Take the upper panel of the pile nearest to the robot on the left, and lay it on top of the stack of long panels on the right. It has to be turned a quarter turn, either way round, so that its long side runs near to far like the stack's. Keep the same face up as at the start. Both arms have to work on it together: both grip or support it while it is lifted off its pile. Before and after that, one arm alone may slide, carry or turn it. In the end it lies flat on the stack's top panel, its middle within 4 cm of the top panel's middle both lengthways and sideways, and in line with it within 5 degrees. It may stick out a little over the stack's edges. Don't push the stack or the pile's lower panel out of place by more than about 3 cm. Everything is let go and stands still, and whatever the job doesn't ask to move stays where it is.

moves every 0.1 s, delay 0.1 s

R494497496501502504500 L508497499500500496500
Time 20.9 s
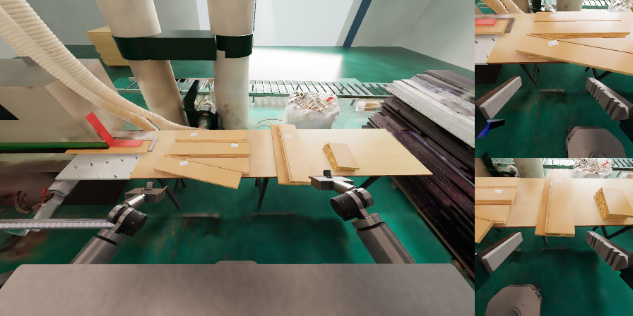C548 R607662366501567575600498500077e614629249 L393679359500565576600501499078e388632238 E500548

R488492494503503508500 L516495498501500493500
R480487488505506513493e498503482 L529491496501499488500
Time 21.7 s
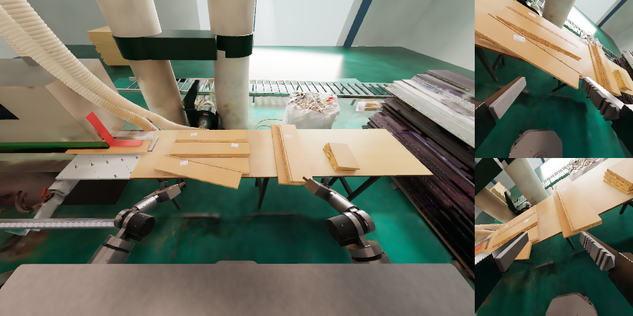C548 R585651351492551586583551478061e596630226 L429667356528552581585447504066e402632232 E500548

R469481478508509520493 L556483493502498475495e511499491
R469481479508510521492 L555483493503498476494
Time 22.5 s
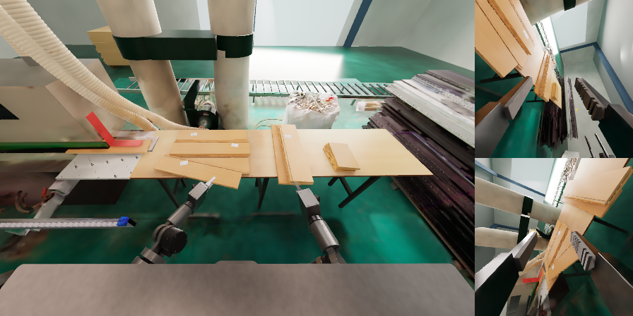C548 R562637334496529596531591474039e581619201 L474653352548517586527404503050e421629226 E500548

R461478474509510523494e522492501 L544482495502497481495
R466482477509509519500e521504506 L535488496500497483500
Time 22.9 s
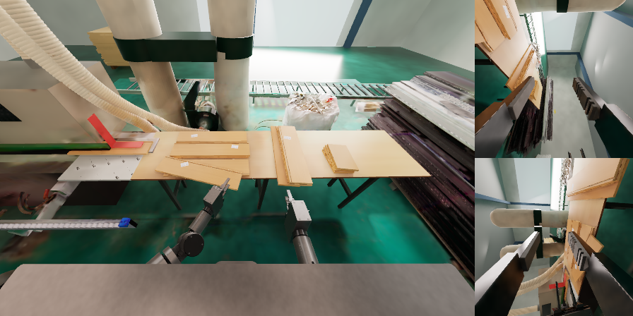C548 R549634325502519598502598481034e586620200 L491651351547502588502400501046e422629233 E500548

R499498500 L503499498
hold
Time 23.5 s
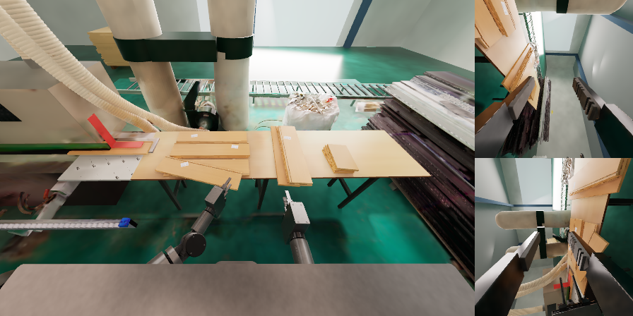C548 R548633324502517598499599483034e587621201 L492650350547501588500400501046e422629234 E500548

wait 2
R500506500e499506499 L500507500e498507502
R500513500e499513499 L500514500e498514502
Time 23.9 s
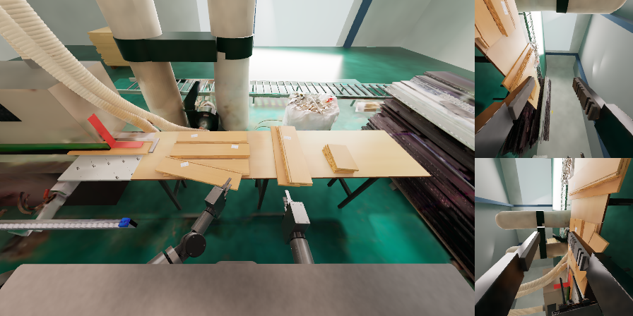C548 R548633324502517598499599483034e587621201 L492650350547501588500400501046e422629234 E500548

R500518500e500518500 L500517500e500518500
R500518500e500518500 L500517500e501518500
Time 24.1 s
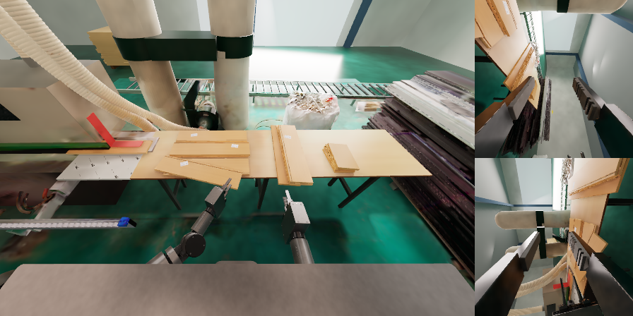C548 R548633324502517598499599483034e587621201 L492650350547501588500400501046e421629234 E500548

R500517500e500518500 L500518500e500518501
R500517500e500518500 L500518500e500518501
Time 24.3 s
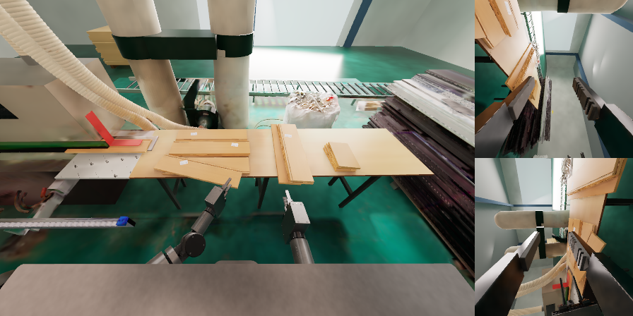C548 R548633324502517598499599483034e587621201 L492650350547501588500400501046e421629234 E500548

R500518500e500517500 L500518500e500517500
R500518500e500517500 L500518500e500517500
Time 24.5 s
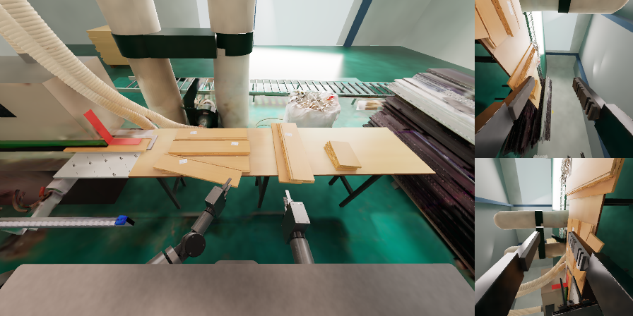C548 R548633324502517598499599483033e587621201 L492650350547501588500400501046e421629234 E500548

R500518500e500518500 L500517500e500518500
R500518500e500518500 L500518500e500518500
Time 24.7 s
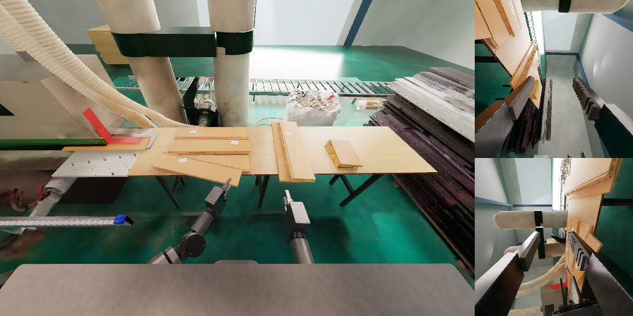C548 R548633324502517598499599483033e587621201 L492650350547501588500400501046e421629234 E500548

R500517500e500518500 L500518500e500518500
R500517500e500517500 L500517500e500518500
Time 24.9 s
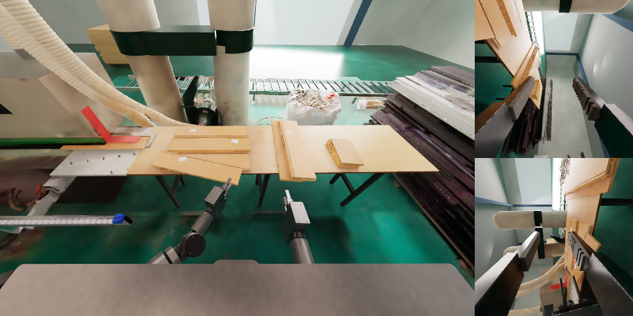C548 R548633324502517598499599483033e587621201 L492650350547501588500400501046e421629234 E500548

R499518500e500517500 L500518500e500517500
R500518500e500517500 L500518500e500518500
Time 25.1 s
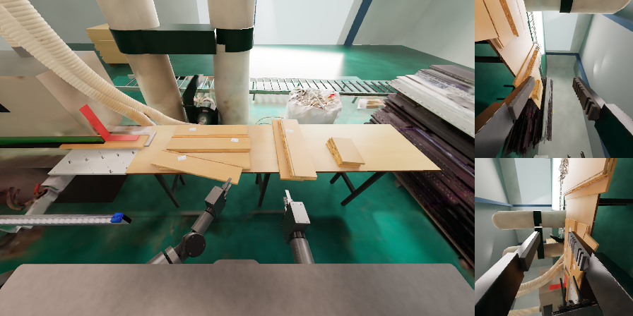C548 R548633324502517598499599483033e587621201 L492650350547501588500400501046e421629234 E500548

R500518500e500518499 L500517500e500518500
R500517500e500518500 L500518500e500518500
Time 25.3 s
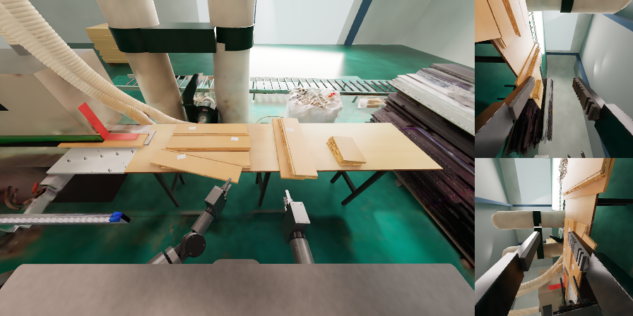C548 R548633324502517599499599483033e587621201 L492650350547501588500400501046e421629234 E500548

R500517500e501518500 L500518500e500518500
R500518500e500517500 L500517500e500517500
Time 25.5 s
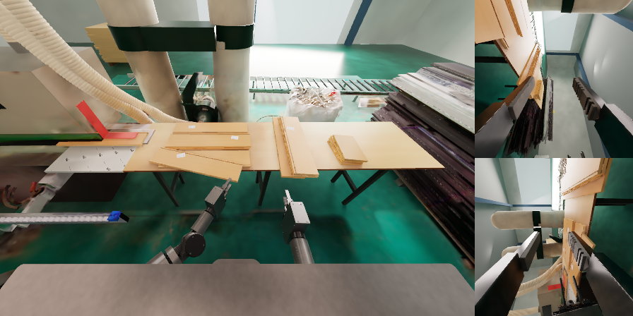C548 R548633324502517598499598483033e587621201 L492650350547501588500400501046e421629234 E500548

R500518500e500517499 L500518500e500517500
R500517500e500517500 L499518500e500518500
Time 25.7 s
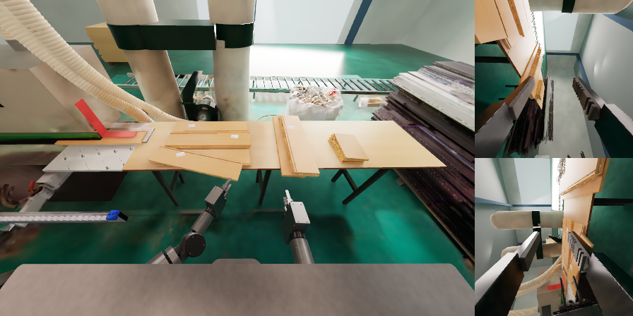C548 R548633324502517598499599483033e587621201 L492650350547501588500400501046e421629234 E500548

R500518499e501518500 L500518500e500518500
R500518500e501518500 L500518500e500518500
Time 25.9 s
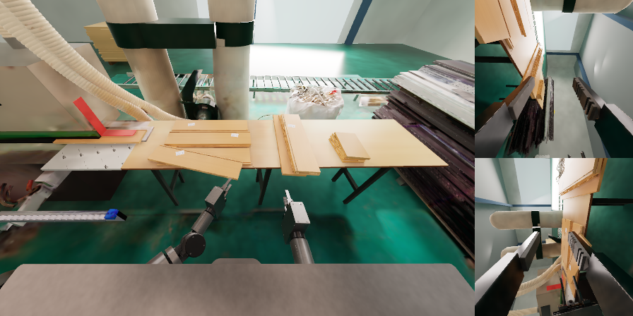C548 R548633324502517598499599483033e587621201 L492650350547501588500400501046e421629234 E500548

R500517500e500517500 L500517500e499518500
R500517500e500517499 L500517500e500518500
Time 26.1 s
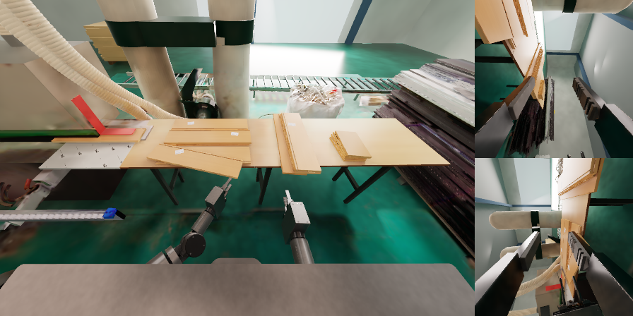C548 R548633324503517598499598483033e587621201 L492650350547501588500400501046e421629234 E500548

R500518500e500517499 L499518500e500518500
R500518500e500517499 L500518500e500518500
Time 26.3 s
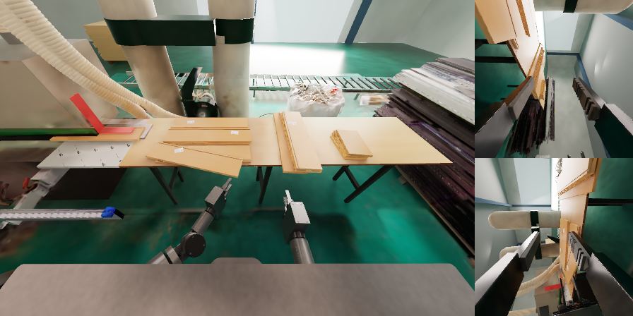C548 R548633324503517598499599483033e587621201 L492650350547501588500400501046e421629234 E500548

R500518500e500518500 L500518500e500518501
R500518500e501518500 L500518500e500518500
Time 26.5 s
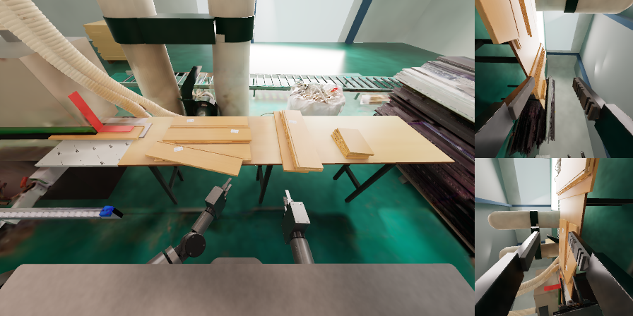C548 R548633324503517598499599483033e587621201 L492650350547501588500400501046e421629234 E500548

R500518500e500517500 L500517500e500517500
R500517500e500517499 L500517500e500517500
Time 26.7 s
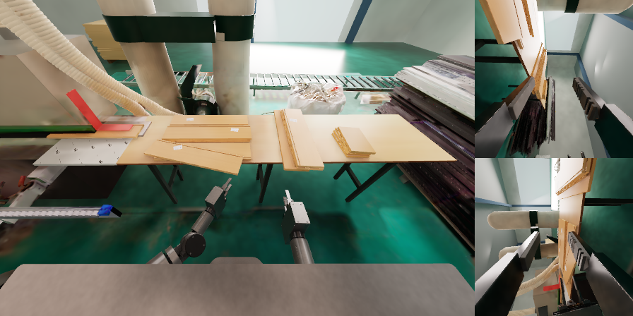C548 R548633324502517598499599483033e587621201 L492650350547501588500400501046e421629234 E500548

R500517500e500518499 L500518500e500518500
R500518500e500518500 L500518500e500518500
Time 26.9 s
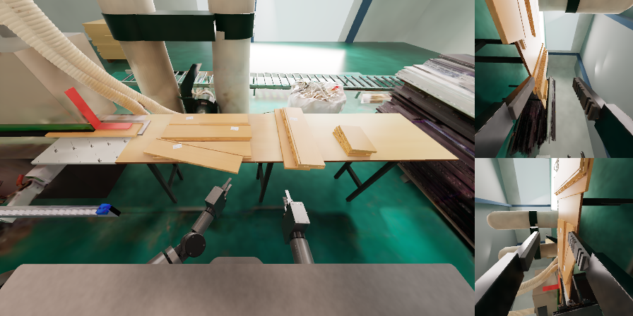C548 R548633324502517598499599483033e587621201 L492650350547501588500400501046e421629234 E500548

R500518500e501518500 L500518500e500518500
R500517500e501517500 L500518500e500517500
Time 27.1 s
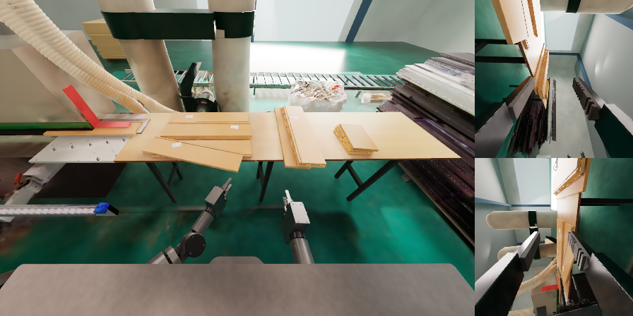C548 R548633324502517598499598483033e587621201 L492650350547501588500400501046e421629234 E500548

R500517500e500517499 L499518500e500518500
R500518500e500517499 L500517500e500518500
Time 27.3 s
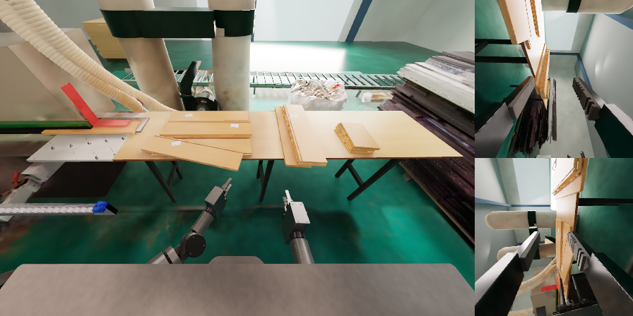C548 R548633324502517598499598483033e587621201 L492650350547501588500400501046e421629234 E500548

R500518500e501518500 L500518500e500518500
R500517500e501518500 L500518500e500518500
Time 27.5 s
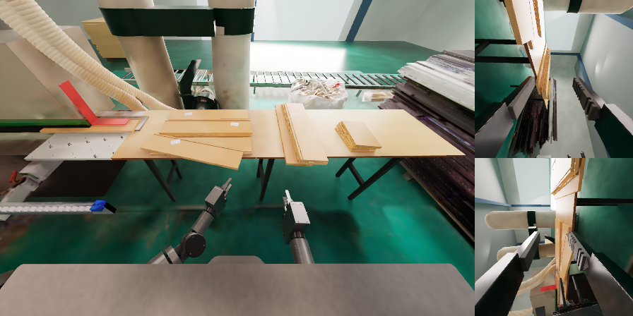C548 R548633324502517598499598483033e587621201 L492650350547501588500400501046e421629234 E500548

R500518500e500517499 L500518500e500518500
R500518500e500517499 L500518500e500517500
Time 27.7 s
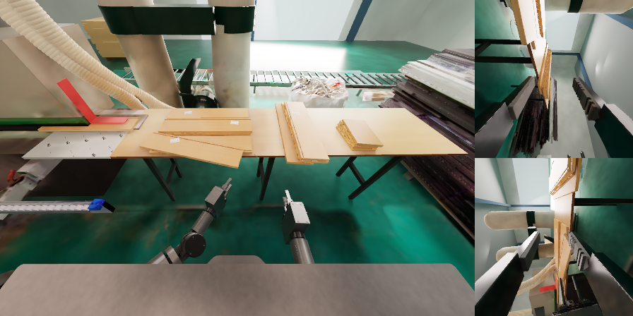C548 R548633324502517598499598483033e587621201 L492650350547501588500400501046e421629234 E500548

R500517500e501517500 L500517500e500518500
R500518500e501518499 L500517500e500518500
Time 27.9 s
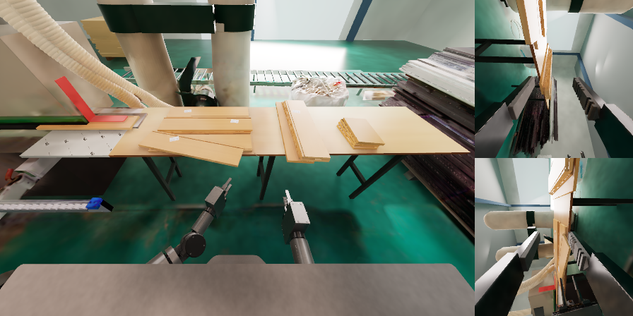C548 R548633324502517598499598483033e587621201 L492650350547501588500400501046e421629234 E500548

R500518500e500517499 L500518500e500518500
R500518500e500517499 L500518500e500518500
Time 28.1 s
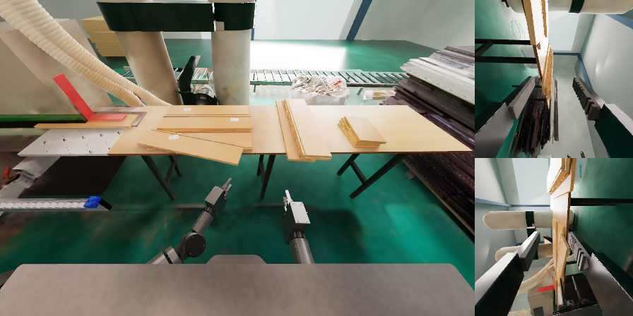C548 R548633324502517598499599483033e587621201 L492650350547501588500400501046e421629234 E500548

R500517500e501518500 L500518500e500518500
R501517500e501518500 L500518500e500518500
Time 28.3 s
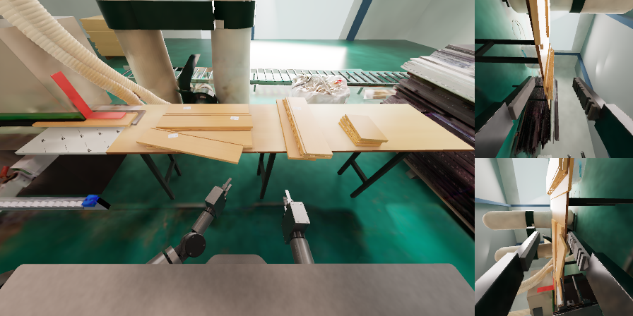C548 R548633324502517598499599483033e587621201 L492650350547501588500400501046e421629234 E500548

R500518500e500517499 L500518500e500517500
R500518500e500517499 L500517500e500517500
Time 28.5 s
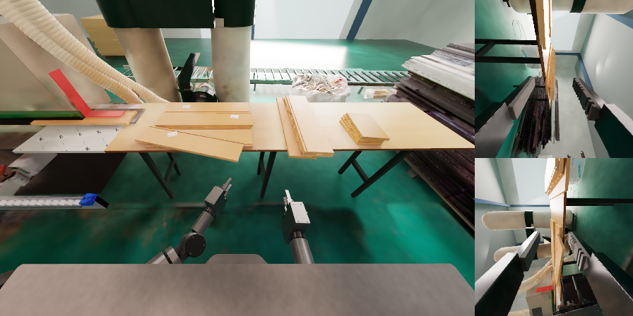C548 R548633324502517598499599483033e587621201 L492650350547501588500400501046e421629234 E500548

R500517500e500517500 L500517500e500518500
R500518499e501518500 L500518500e500518500
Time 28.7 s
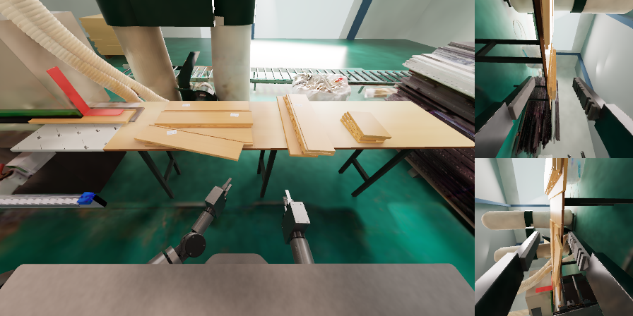C548 R548633324502517599499599483033e587621201 L492650350547501588500400501046e421629234 E500548

R500518499e501518500 L500518500e500518500
R500512500e500511500 L500512500e500512500
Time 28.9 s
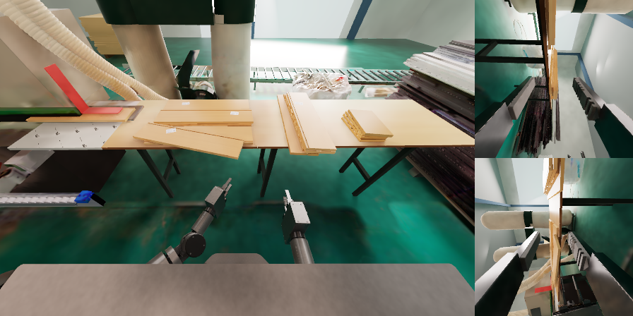C548 R548633324503517598499599483033e587620201 L492650350547501588500400501046e421629234 E500548

R500505500e500505500 L500505500e500506500
R500502500e500503500 L500502500e500503500
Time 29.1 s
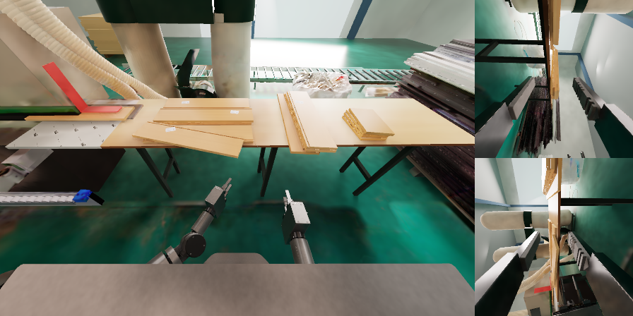C548 R548633324502517598499599483033e587621201 L492650350547501588500400501046e421629234 E500548

R500503500e499504500 L500503500e500504500
R500503500e499504499 L500503500e500505499
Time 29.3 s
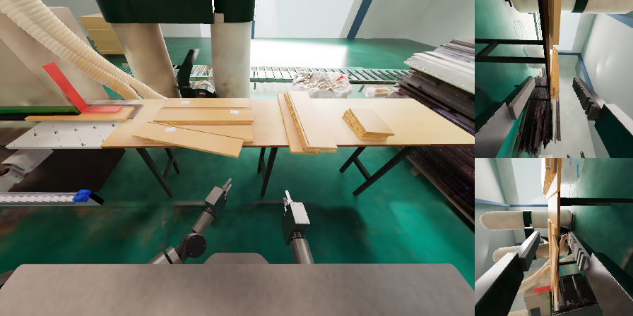C548 R548634324502517598499598483033e587621201 L492651350547501588500400501046e421629234 E500548

R500502500e499505499 L500502500e500506498
R500504500e500505500 L500503500e500505500
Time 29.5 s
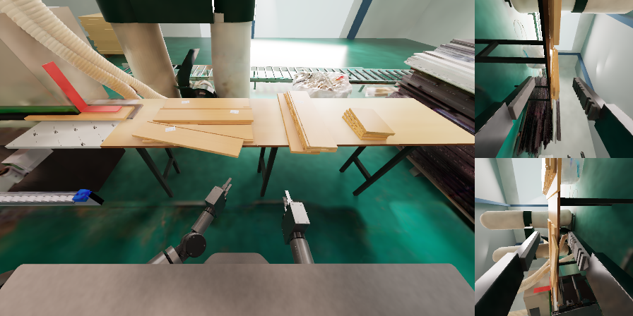C548 R548634324502517598499599483033e587621201 L492650350547500588500400500046e421629235 E500548

R500503500e500503500 L500503500e500504500
R500502500e499504499 L500503500e500505499
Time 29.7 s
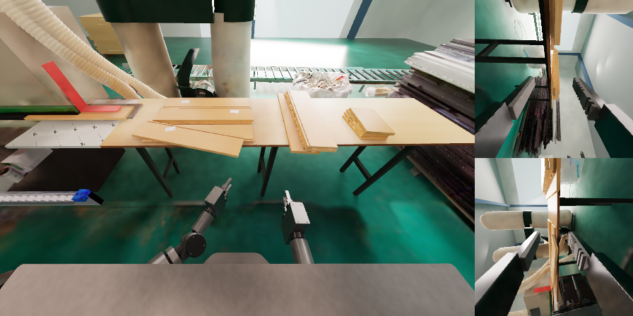C548 R548634324502517598499598483033e587621201 L492651350547501588500400501046e421629234 E500548

R500503500e499505499 L500503500e500506499
R500504500e500504500 L500504500e500504500
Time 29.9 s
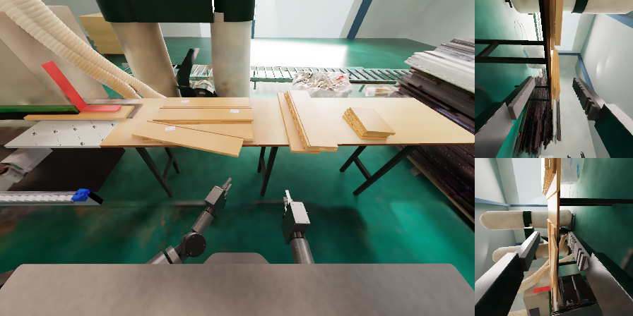C548 R548633324503517599499599483033e587621201 L492650350547501588500400501046e421629235 E500548

R500502500e500503500 L500503500e500503500
R500503500e500504499 L500502500e500504499
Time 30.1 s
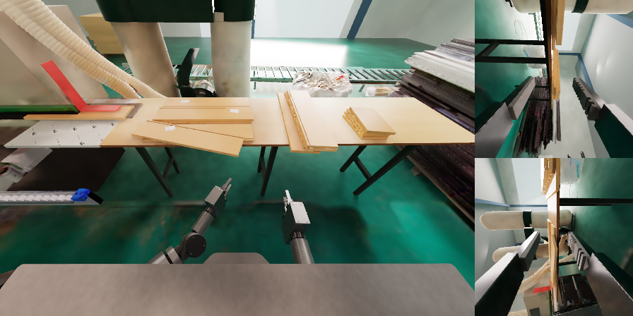C548 R548634324502517598499598483033e587621201 L492651350547501588500400501046e421629235 E500548

R500503500e499505499 L500502500e500505499
R500502500e499505499 L500503500e500506499
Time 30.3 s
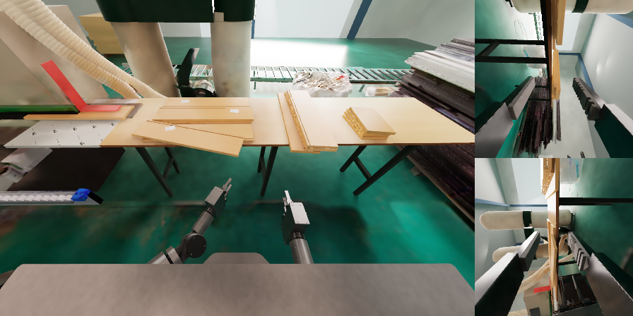C548 R548634324502517598499599483033e587621201 L492651350547501588500400501046e421629235 E500548

R500504500e500504499 L500504500e500505500
R500503500e500503500 L500502500e500503500
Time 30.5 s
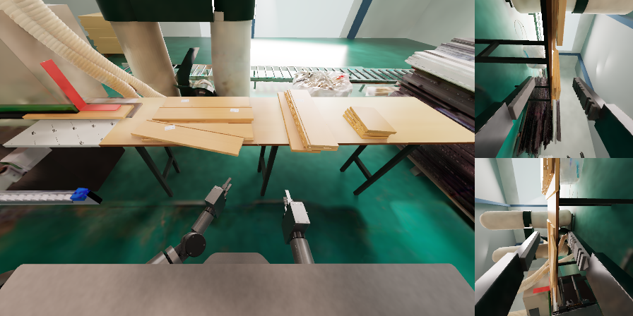C548 R548633324503517599499599483033e587621201 L492650350547501588500400501046e421629235 E500548

Re500503499 Le500503499
Re499503499 Le500503499
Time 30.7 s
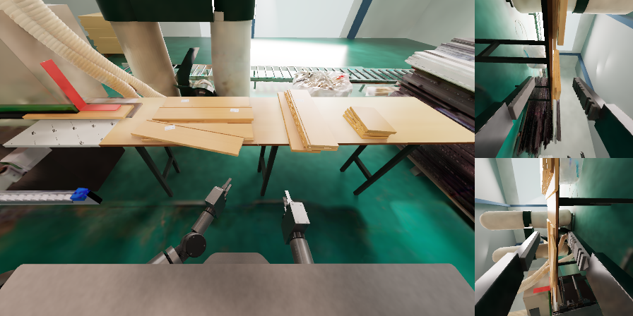C548 R548634324502517598499599483033e587621201 L492651350547501588500400501046e421629235 E500548

Re499503499 Le500503499
Re499503499 Le500503499
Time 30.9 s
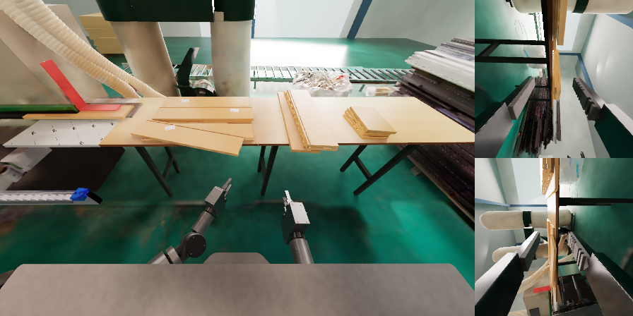C548 R548634324502517598499599483033e587621201 L492651350547501588500400501046e421629235 E500548

Re499503499 Le500503499
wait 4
B504503503
B508506506
B511509509
B514512510
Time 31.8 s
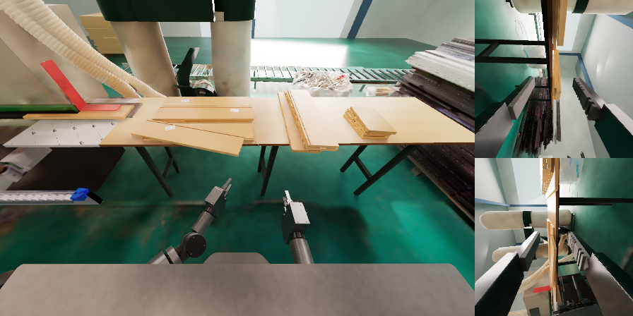C548 R548634324502517598499599483033e587621201 L492651350547501588500400501046e421629235 E500548

B515513510
B516513511
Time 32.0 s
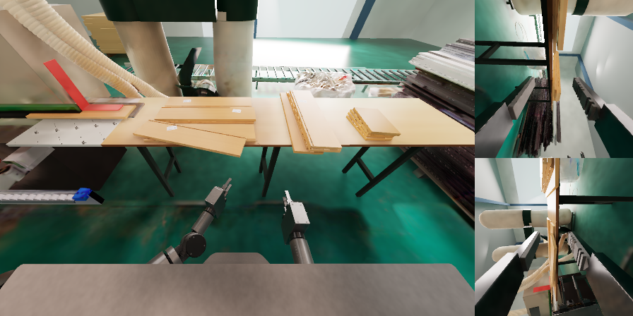C548 R548634324502517598499599483033e587621201 L492651350547501588500400501046e421629235 E500548

B516513511
B516513511
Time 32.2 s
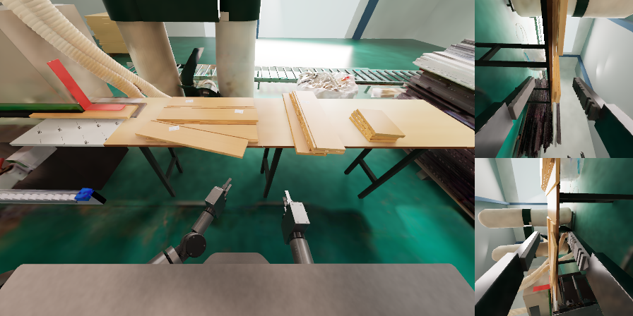C548 R548634324502517598499599483033e587621201 L492651350547501588500400501046e421629235 E500548

B516513511
B516514511
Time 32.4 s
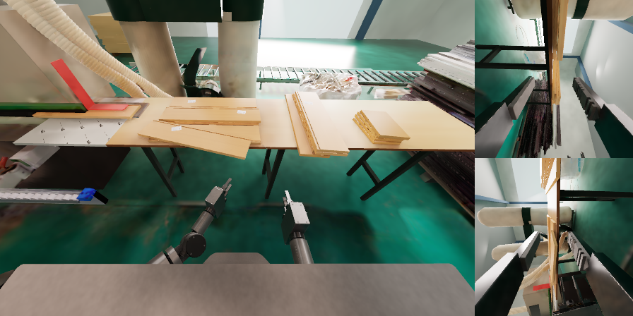C548 R548634324502517598499599483033e587621201 L492651350547501588500400501046e421629235 E500548

B516514511
B516514511
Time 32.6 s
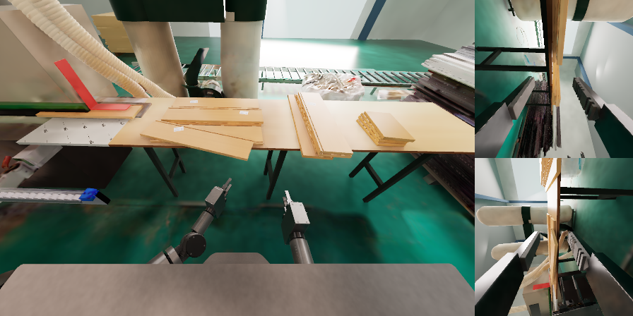C548 R548634324502517598499599483033e587621201 L492651350547501588500400501046e421629235 E500548

B516513511
B516513511
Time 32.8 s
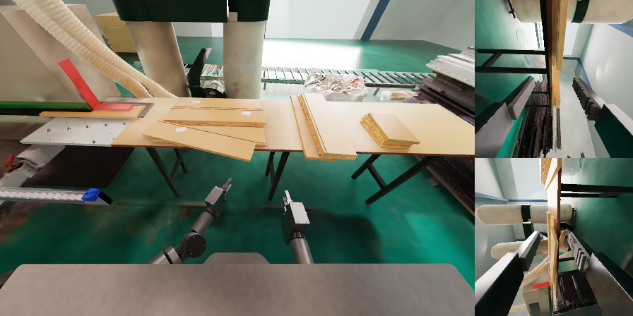C548 R548634324502517598499599483033e587621201 L492651350547501588500400501046e421629235 E500548

B516513511
B516513511
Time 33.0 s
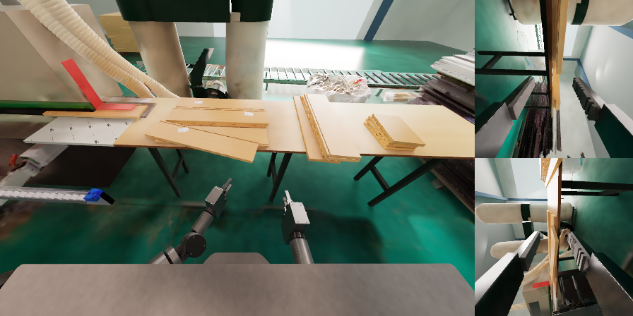C548 R548634324502517598499599483033e587621201 L492651350547501588500400501046e421629235 E500548

B516513511
B516513511
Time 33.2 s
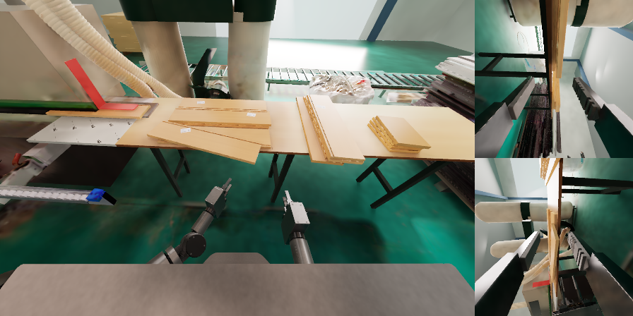C548 R548634324502517598499599483033e587621201 L492651350547501588500400501046e421629235 E500548

B516513511
B516513511
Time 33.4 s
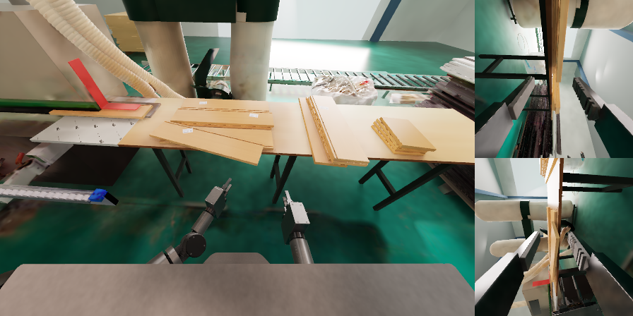C548 R548634324502517598499599483033e587621201 L492651350547501588500400501046e421629235 E500548

B516514511
B516514511
